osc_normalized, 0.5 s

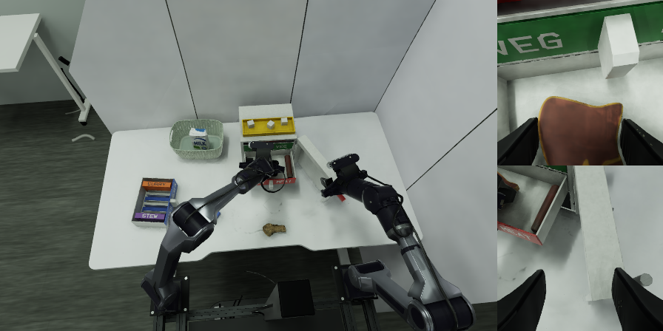R 280 -235 232, 63 24 -74, 36 -93 0, 51. L 399 -32 120, 51 -8 -86, -18 -98 -2, 62. Camera -99 32 1038, 48 -1 -88, -7 -100 -2

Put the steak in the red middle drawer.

[0.000, 0.000, 0.000, 0.000, 0.000, 0.000, 0.00, -0.004, -0.004, -0.064, 0.006, -0.006, -0.006, 0.58]
